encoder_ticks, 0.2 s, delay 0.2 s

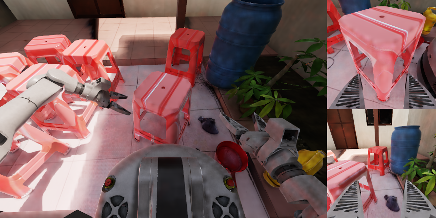R joints -124 5 10 -163 7 -19 8, 350 -266 468, 94 0 -33, 0 -100 -2, 119. L joints 26 53 27 -74 -16 10 -71, 544 235 306, 22 -68 -70, -95 -31 0, 119. Base. Head 0 50. Camera 40 26 881, 64 0 -77, 0 -100 0
642,2101,2166,194,2131,1833,2135,119,2338,2656,2355,1203,1867,2159,1246,119,0,0,2048,2048,2621

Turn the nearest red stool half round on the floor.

642,2101,2166,194,2131,1833,2135,119,2307,2596,2401,1263,1909,2127,1259,120,0,0,2048,2048,2621
